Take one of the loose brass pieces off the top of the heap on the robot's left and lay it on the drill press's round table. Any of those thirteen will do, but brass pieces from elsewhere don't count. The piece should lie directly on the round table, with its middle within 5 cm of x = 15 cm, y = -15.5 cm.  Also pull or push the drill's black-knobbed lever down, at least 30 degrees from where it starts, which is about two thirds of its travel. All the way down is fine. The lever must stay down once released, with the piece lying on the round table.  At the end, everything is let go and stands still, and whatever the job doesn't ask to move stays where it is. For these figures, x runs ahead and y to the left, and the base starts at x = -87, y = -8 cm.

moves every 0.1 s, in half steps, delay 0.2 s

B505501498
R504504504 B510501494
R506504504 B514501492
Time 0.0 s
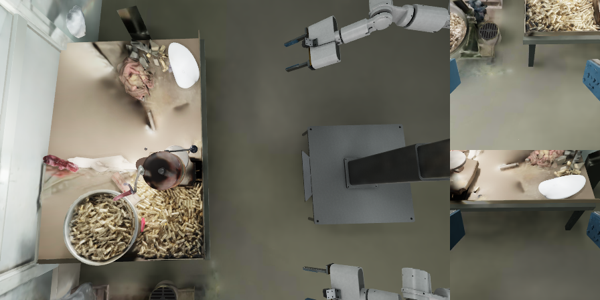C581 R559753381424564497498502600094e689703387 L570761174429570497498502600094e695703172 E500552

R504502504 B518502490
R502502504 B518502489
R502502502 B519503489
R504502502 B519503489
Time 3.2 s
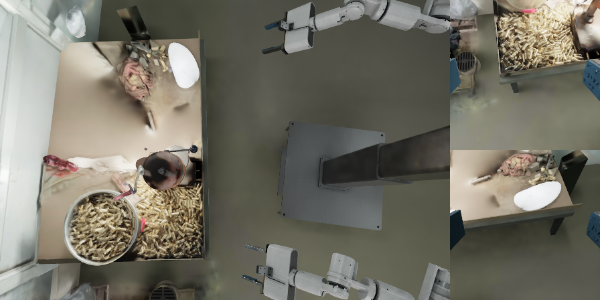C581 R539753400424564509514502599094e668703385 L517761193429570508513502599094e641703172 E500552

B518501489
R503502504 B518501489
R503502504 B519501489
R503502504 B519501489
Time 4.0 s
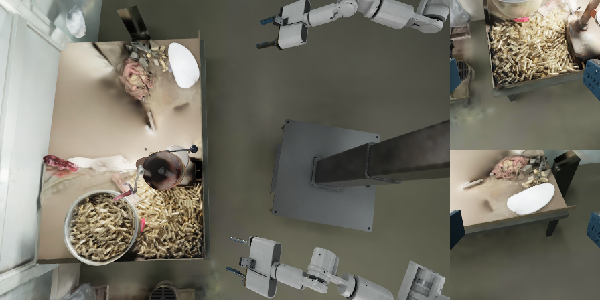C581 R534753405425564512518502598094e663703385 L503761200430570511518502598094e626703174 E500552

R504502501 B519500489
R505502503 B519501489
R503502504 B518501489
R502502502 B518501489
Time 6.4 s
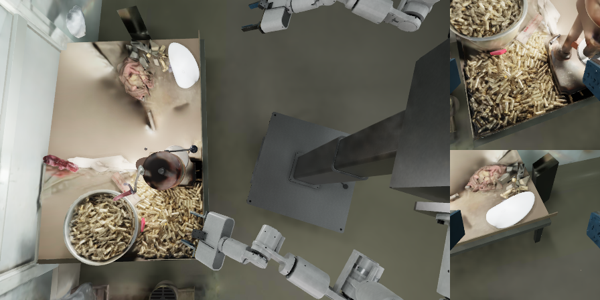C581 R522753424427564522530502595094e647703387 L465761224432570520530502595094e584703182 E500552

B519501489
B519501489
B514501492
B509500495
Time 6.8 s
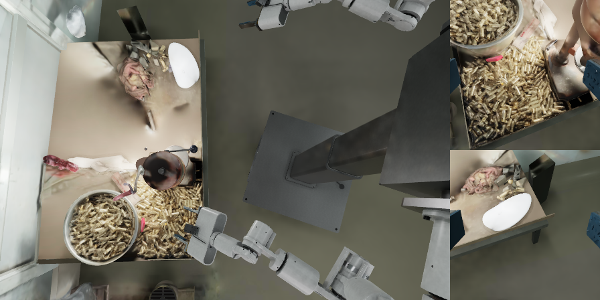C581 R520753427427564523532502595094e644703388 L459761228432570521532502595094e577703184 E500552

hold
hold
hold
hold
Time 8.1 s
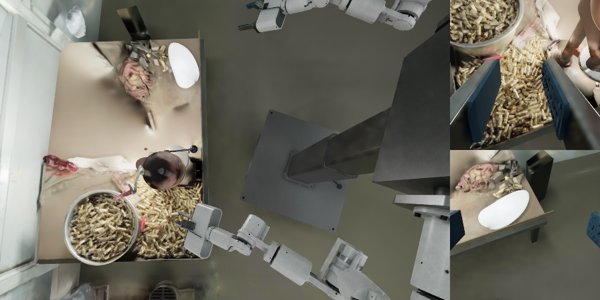C581 R519761428428565524533502594094e643703388 L456769230431570520529502596028e574703190 E500552

R500520500 L496522499501496502500
R500522500 L496526499501496502500
R498520501 L496526499500496500500
R498520501 L496526499500496500500
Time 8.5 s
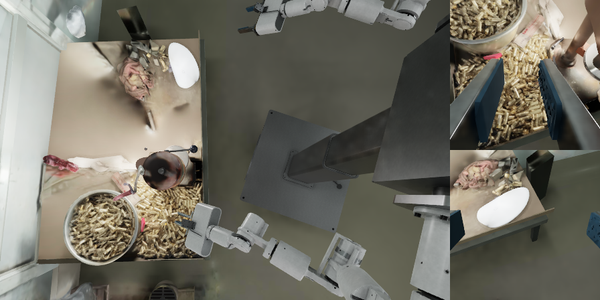C581 R520765428428565524533502594094e643702389 L455774230430570518527502596026e574703194 E500552

R500522500 L496526499501496502500
R500522500 L496526501501496502500
R500514500 L496518501e491498505
R500514500 L496518501500496500500e491498503
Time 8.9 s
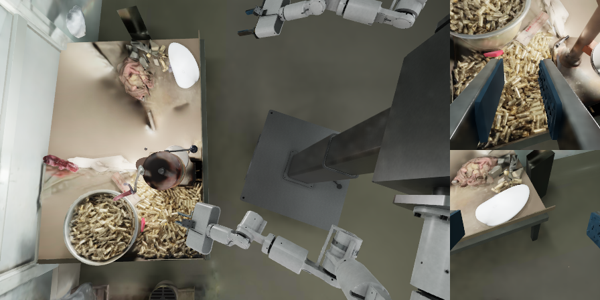C581 R519770428428565524533502594094e642702390 L454780229430569516524502597026e574703199 E500552

R500520500 L496524499499496503500
R500522500 L496524499
R498520501 L496524501500496500500
R498520501 L496526499
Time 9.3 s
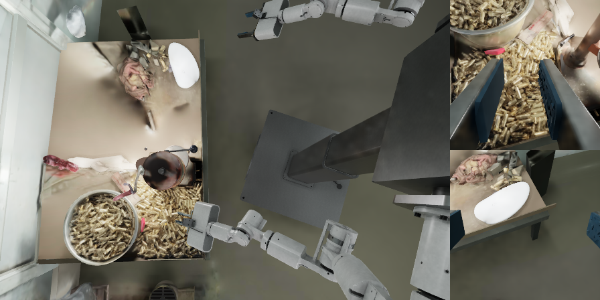C581 R520774428428565524533502594094e641702391 L453785229428568514521502598026e572702204 E500552

R500520500 L494526500501496502500
R501520502 L494524500501496502500
R501514502 L496516499e470474564
R500516500 L491514499501496502500
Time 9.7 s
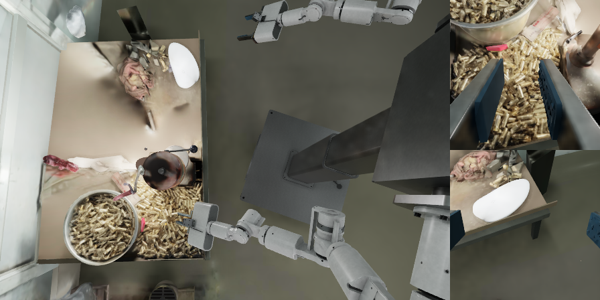C581 R520779428428565524533502594094e640702393 L452791228428568511518502598026e567699214 E500552

R498520501 L496524499505490502500
R498520501e508556487 L494522502503492501500e530564487
R498520501e515574478 L486516503503492501500e565602467
R500526500e518578490 L495526515507494502500e572610464
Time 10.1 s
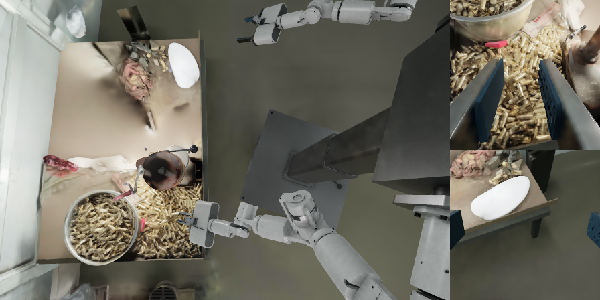C581 R519782429428565524533501594094e639702394 L451796228426567509516504599026e558693228 E500552

R501528497e518574496 L502534506506494500500e559602464
R501526502e514570497 L498534501502496499500e551598463
R500520500e511548500 L498524501e538572470
R500520500e508550499 L498524501498498501500e537570472
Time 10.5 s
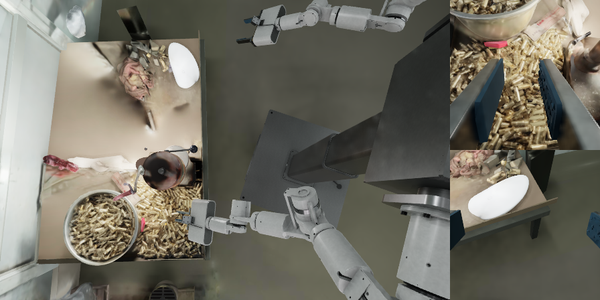C581 R519786429428564524533502594094e640712392 L450801229426566508511500599026e561702229 E500552

R501526502 L499526503e526560484
R500526500 L499528498494500502500
R500526500 L499532498501494502500
R501522502e506554492 L493524505503494503500e531570474
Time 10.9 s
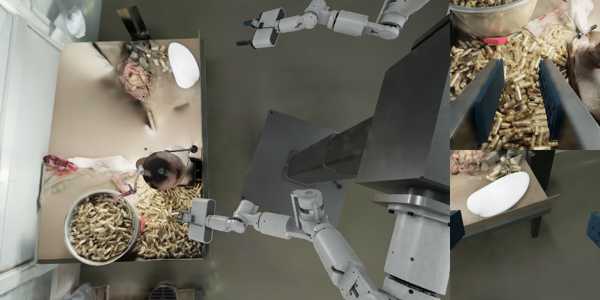C581 R519790429428564524533502594094e641721391 L450807228426567506510502599026e564713227 E500552

R503524501e509572488 L484518503506490504500e572616445
R503528501e511576496 L495528515505494502500e581626442
R500520500e509556501 L509528507501492497500e563596445
R498514501e505550490 L499522503502490499500e565612396
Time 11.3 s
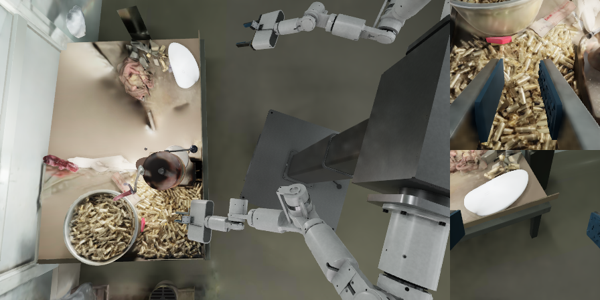C581 R519795429428564524534502594094e641726390 L448812228424565505509503600026e558713232 E500552

R498518501e504552488 L491524505503492501500e569632354
R500526500e505544496 L492528503505492502500e566638323
R501526497e504530505 L494528500503496501500e558632299
R502518499e507534508 L499538496504490501500e546628297
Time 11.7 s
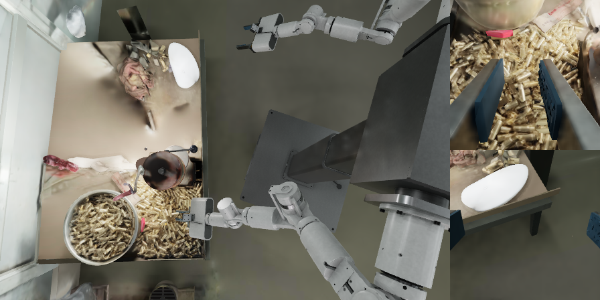C581 R520800429428565525533501594094e641728391 L447816229424565502505503600026e554714233 E500552

R500518500e513548512 L504554492501492497500e530628311
R499524503e510548509 L521570499504490492500e508608333
R501520502e506534504 L531560514502496489500e496576365
R500520500 L536558519502498489500e466534400
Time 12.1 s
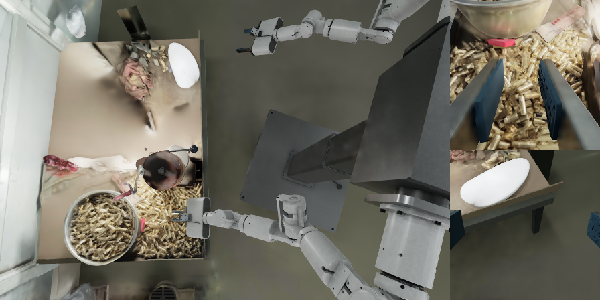C581 R520804428428565524534502594094e640728391 L442818227420560499501503600026e553720220 E500552

R500522500 L536558512500500489500e441498449
R500522500 L507534502497500499500e417472504
R501522502 L492526494499496503500
R498522501 L490524495
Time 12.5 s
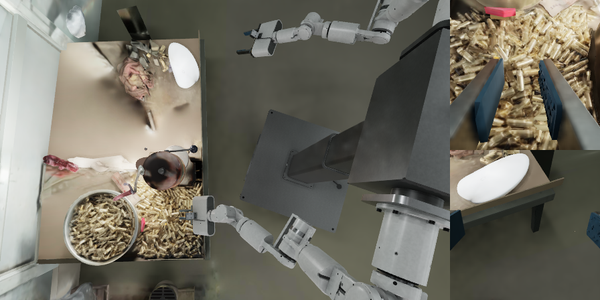C581 R520809428428565524534502594094e640732393 L448830228424565497496500600026e547726206 E500552

R499526498 L495530498500496500500
R500526500 L496528499
R500518500 L497522499501498502500
R500518500e506532498 L497522499501496502500e482518509
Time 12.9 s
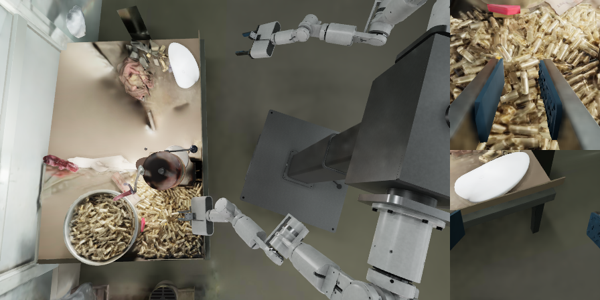C581 R519813429428564524533502594094e639736393 L446834227423563495495502600026e539727208 E500552

R501522502 L497528499e481522511
R501526502 L497530497498496501500
R500526500 L496528499499496503500
R500524500 L496530501501496502500
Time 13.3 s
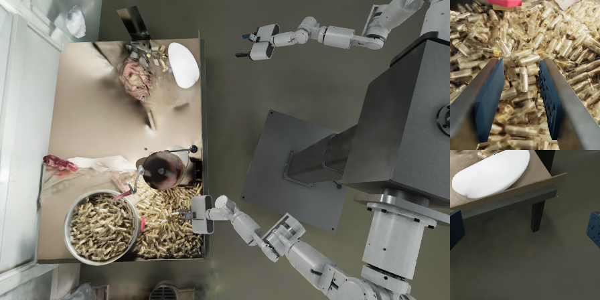C581 R519817429428564524533502594094e640742393 L445839227423563493492501600026e537732209 E500552

R502524499 L496528499
R500522500 L496524499500496500500
R500518500 L497522499
R500514500 L498516501e496518499
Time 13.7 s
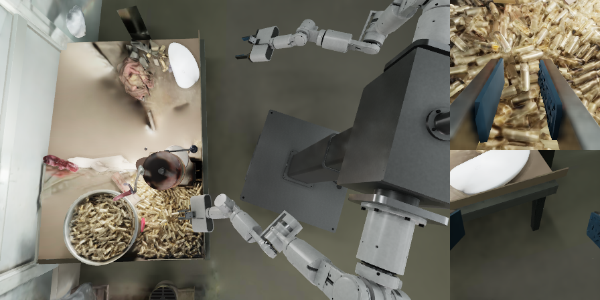C581 R519821429428564524533501594094e641749392 L444845227422562491490501599026e537738210 E500552

R500514500 L497514499501498502500e499518498
R500514500 L498514501
R501516502 L498516501
R500514500 L497514499500498500500
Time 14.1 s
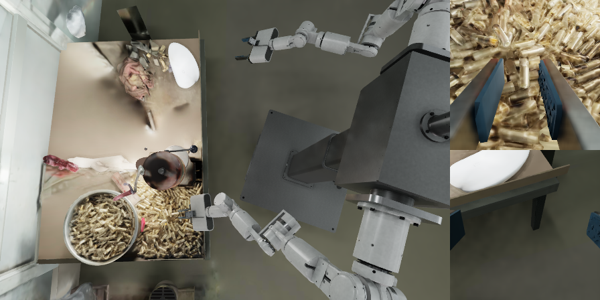C581 R519824429428564524533501594094e641753391 L444848227422562490488501599026e536742211 E500552

R500514500 L499512498
R500514500 L499510498500498500500
R500510500 L498508501e496512499
R500510500 L498510501e501518496
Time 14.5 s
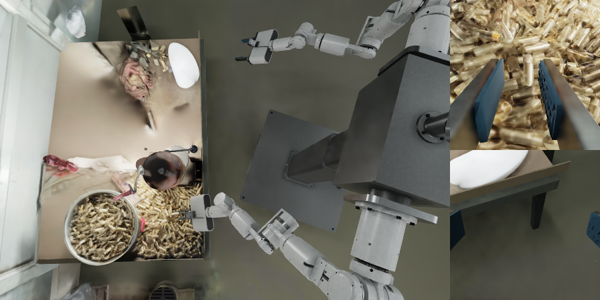C581 R519827429428565525533501594094e641756391 L444851226422562489486501599026e535744212 E500552

R501508502 L500510500500498500500
R501508502 L498508501
R500508500 L497508499
R500508500 L497506499
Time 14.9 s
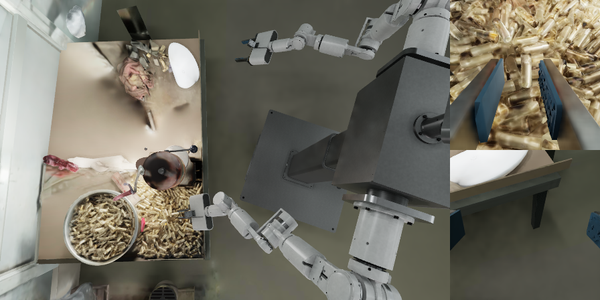C581 R519829429428564524533502594094e641758391 L443852227422561488485501599026e535746212 E500552

R500508500 L498506501
R500508500 L500506500501498502500
R500506500 L499506498
R500506500 L500508500
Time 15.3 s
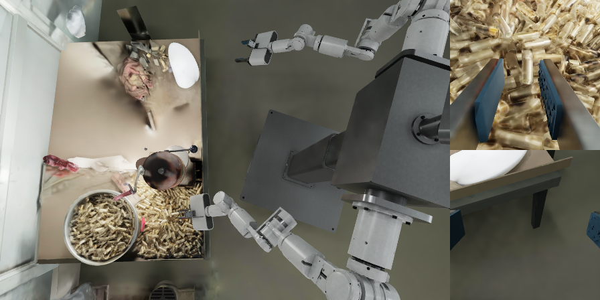C581 R519830429428564524533502594094e641760391 L443853226422561488485501599026e534747213 E500552

R500508500 L500506500e488500502
R500508500 L500506500
R500506500 L499508498
R500506500 L498506501
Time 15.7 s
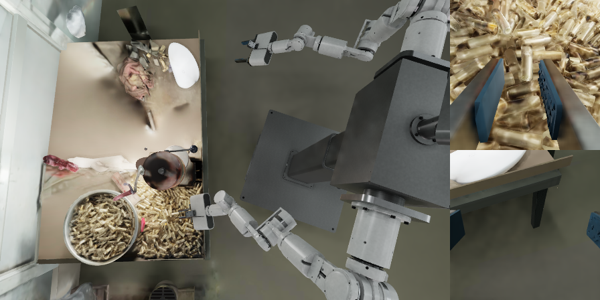C581 R519831429428564524533501594094e641761391 L444855227422561488484500599026e534748214 E500552

hold
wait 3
L491508499
L485512499
L485514499
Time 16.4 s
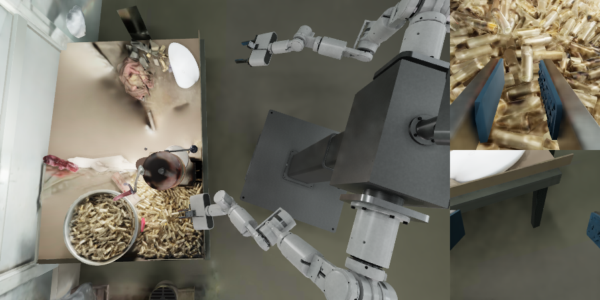C581 R519832429428564524533502594094e641762391 L443855227422561487484500599026e533749214 E500552

R502504499 L485512499
R502504499 L485512499
L491508499
L492508501
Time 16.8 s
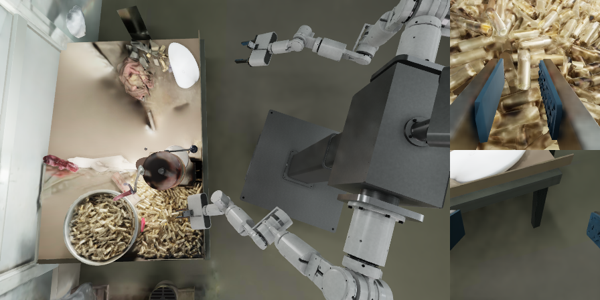C581 R519832429427564524533502594094e642767390 L440858227422561488485500599026e531751214 E500552

L491508499
L491510499
L491508499
L492508501
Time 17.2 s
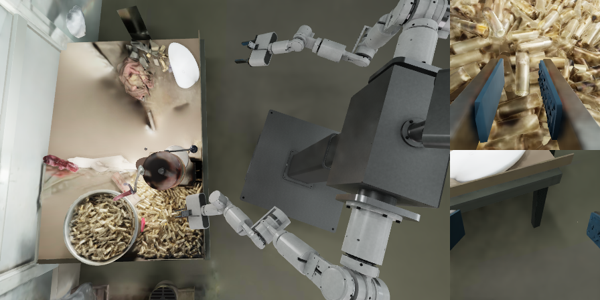C581 R519832429427564524533502594094e642770389 L438859227422561488485500599026e530753215 E500552

L494506500
L493506498
L493506498
L496506499
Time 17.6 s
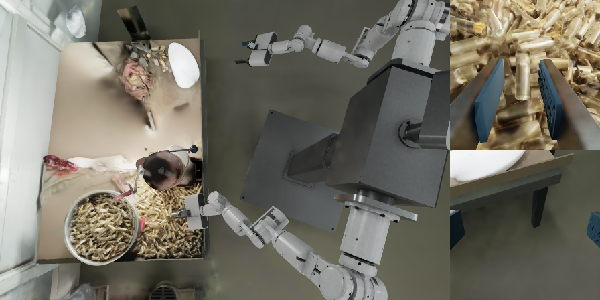C581 R519832429427564524533502594094e642772389 L436861227422561488485500599026e529755214 E500552

hold
L497502499
L496504499500498500500
L494506500
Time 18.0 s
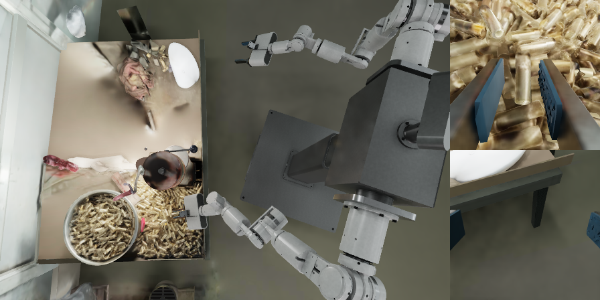C581 R519832429427564524533502594094e643773389 L435861226422561488485500599026e529756214 E500552

L494504500
L496504499e505512496
L496504501e503514497
L496506501
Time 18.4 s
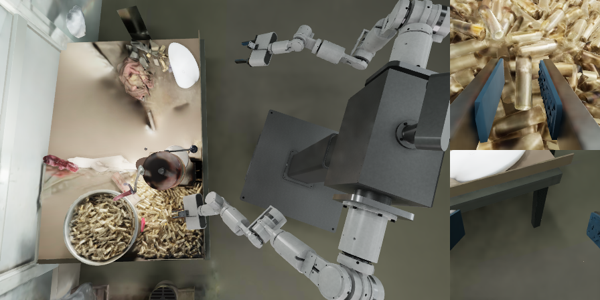C581 R519832429427564524533502594094e643775389 L434862226422561487484500599026e528757214 E500552

L496506499
L496504499
hold
hold
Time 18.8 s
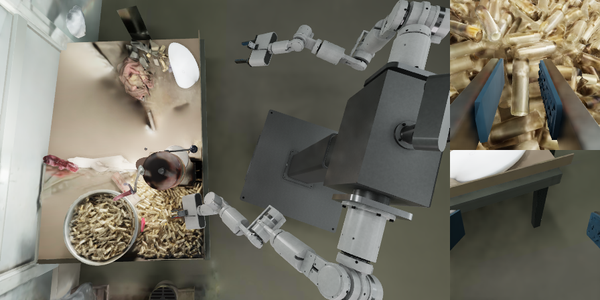C581 R519832429427564524533502594094e643776388 L433863227422561487484500599026e529758214 E500552

hold
hold
L500500500500500500474
L500500500500500500474
L500502500500500500485
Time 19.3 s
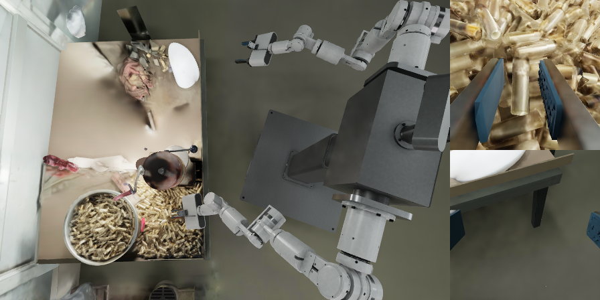C581 R519832429427564524533502594094e643776388 L433863227422561487484500599020e528758214 E500552

L500502500500500500486
L500500500500500500486
L500500500500500500486
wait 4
L503490501
L505478502
L506470504
R498496501 L506470504
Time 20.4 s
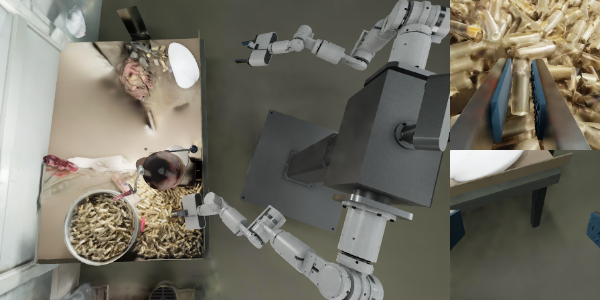C581 R519833429428565525534502594094e643775388 L433861227422561487484500599014e528757214 E500552

L504474505
L508480512501504502490
L513484519501506504490
L519490517503504503490e529514481
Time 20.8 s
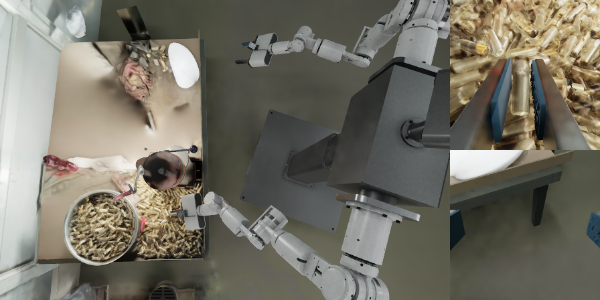C581 R520833429428565524534502594094e642769389 L433855229421560488485500599014e530753213 E500552

L520492514498504501490e523506492
L514484521499504503490
L515488518501504502490
L516488520501506502490
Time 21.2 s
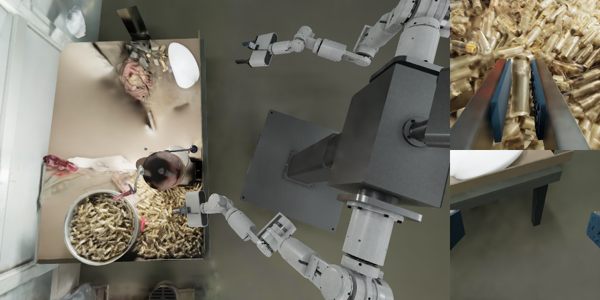C581 R520833429428565524534502594094e642768389 L437852232420559491489500599014e537757207 E500552

L515492514
L514490514501504502490
L513488519501504504490
L516490520499504503490
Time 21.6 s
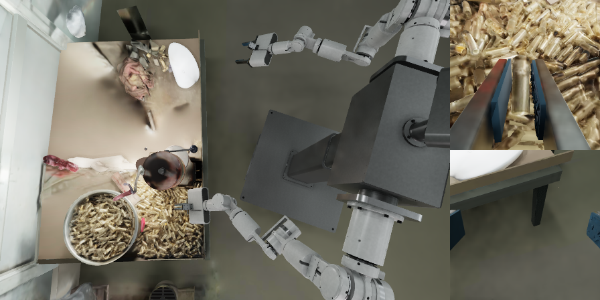C581 R520833429428565524534502594094e642768389 L439850237418558494492499600014e542760204 E500552

L516488520499506503490
L516488520501506502490
L516488520501506502490
L514488521501504504490
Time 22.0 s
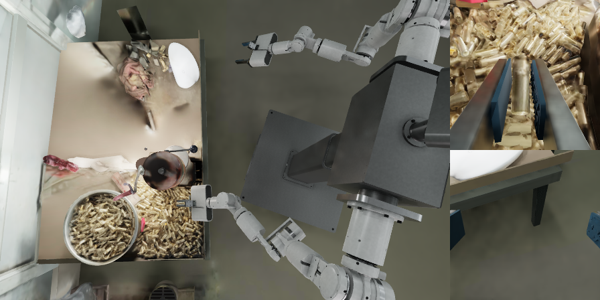C581 R520833429428565524534502594094e642768389 L442847241417556497496499600014e545762202 E500552

L512490517501504502490
L512490517499504503490
L516488522501504502490
L515486518501506502490
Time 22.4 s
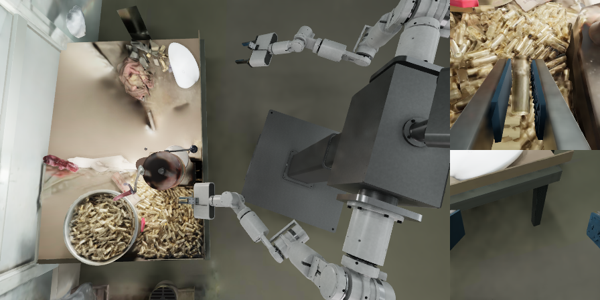C581 R520833429428565524534502594094e642768389 L445845245416554500500499600014e548764200 E500552

L515488518501506502490
L515490518499504503490
L514488521499504504490
L514488521501506504490
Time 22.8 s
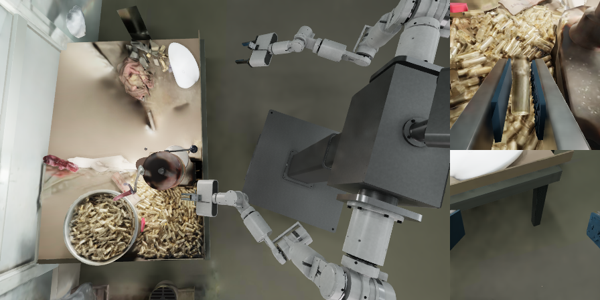C581 R520833429428565524534502594094e642768389 L448842249415553504504499600014e551765199 E500552

L513490519
L512488517499504503490
L514486521499506503490
L516488520501506502490
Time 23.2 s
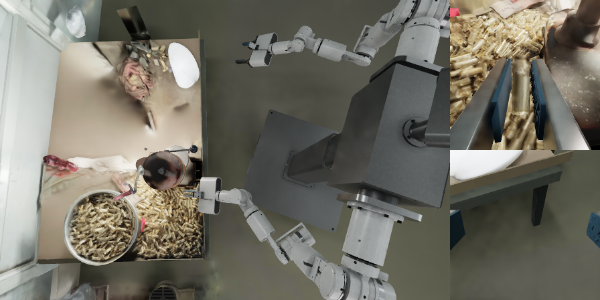C581 R520833429428565524534502594094e642768389 L451840253414551507507499600014e554765199 E500552

L516488520501504502490
L514488521499504503490
L514488521501506504490
L514488521501506504490
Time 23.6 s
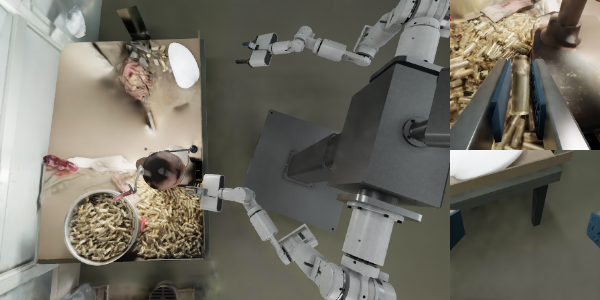C581 R520833429428565524534502594094e642768389 L454837258414549510511499599014e556766198 E500552

L512488517
L513488519501504502490
L514488521501506502490
L512486521499506503490
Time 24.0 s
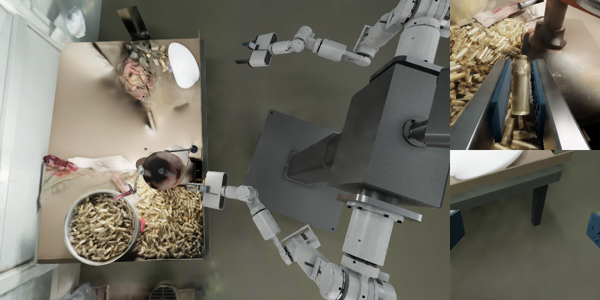C581 R520833429428565524534502594094e642768389 L457835262413547513515499599014e557767198 E500552

L512486521
L512486521501504502490
L512486523501506504490
L514486521
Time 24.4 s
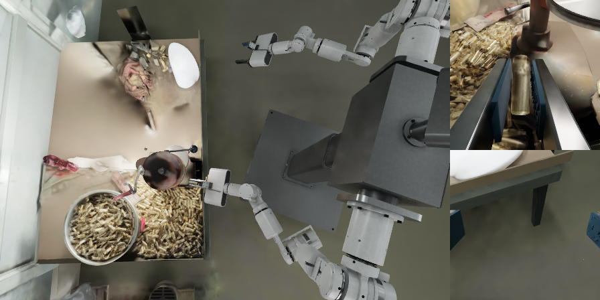C581 R520833429428565524534502594094e642768389 L460832266413546516518500598014e559767198 E500552

L510488517501504502490
L507488521
L506486521500502500490
L506484523500504500490
